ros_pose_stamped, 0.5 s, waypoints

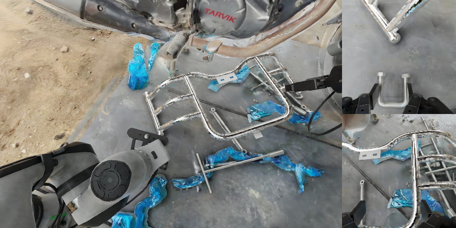R 484 -391 220, 39 38 -84, 45 -88 -18, 89. L 236 57 38, 37 -6 -93, -14 -99 1, 50. Camera 76 -34 697, 47 6 -88, 13 -99 0
right_pose: {position: {x: 0.4840, y: -0.3912, z: 0.2202}, orientation: {x: -0.938, y: -0.200, z: -0.240, w: 0.149}}
right_gripper: {position: 0.0892}
left_pose: {position: {x: 0.2363, y: 0.0571, z: 0.0381}, orientation: {x: 0.979, y: -0.067, z: 0.191, w: 0.018}}
left_gripper: {position: 0.0497}

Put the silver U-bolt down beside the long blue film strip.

right_pose: {position: {x: 0.4838, y: -0.3911, z: 0.2201}, orientation: {x: -0.936, y: -0.201, z: -0.244, w: 0.151}}
right_gripper: {position: 0.0893}
left_pose: {position: {x: 0.2442, y: 0.0885, z: 0.0301}, orientation: {x: 0.974, y: 0.021, z: 0.224, w: -0.003}}
left_gripper: {position: 0.0094}
